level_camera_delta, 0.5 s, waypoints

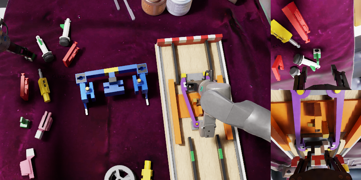R 196 1050 376, -4 87 50, -100 0 -9, 30. L -362 1025 467, 8 97 24, -95 0 31, 57. Camera 1113, 0 95 32, 100 0 0

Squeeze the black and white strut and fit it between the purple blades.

R499504501500500500470 L500500500500500500497
